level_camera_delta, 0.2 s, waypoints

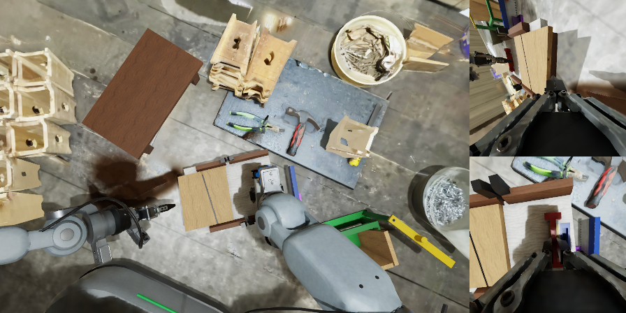R 83 871 -7, -4 98 21, 99 0 15, 10. L -188 867 -70, 69 70 17, -68 71 -16, 0. Camera 1003, 0 100 9, 100 0 0

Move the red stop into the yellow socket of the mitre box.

R500502500500499501518 L500500500500500500500
